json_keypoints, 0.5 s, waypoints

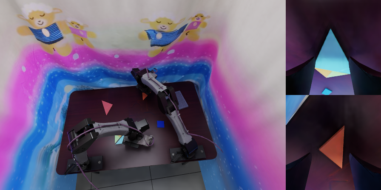R 466 -99 39, 29 -27 -92, -71 -70 -2, 66. L 125 46 19, -1 0 -100, -94 35 1, 58. Camera -162 -41 1000, 53 -3 -85, -10 -100 -2
{"right": {"points": [431.6, -66.0, 148.8, 497.3, -68.6, 39.5, 435.7, -129.1, 38.0]}, "left": {"points": [125.7, 45.4, 138.8, 88.5, 59.4, 19.0, 161.7, 31.9, 18.6]}}

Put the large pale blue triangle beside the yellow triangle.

{"right": {"points": [431.0, -64.2, 139.3, 495.3, -70.0, 29.4, 433.8, -130.0, 30.2]}, "left": {"points": [125.8, 45.6, 138.5, 90.8, 58.7, 18.7, 159.6, 32.8, 18.4]}}
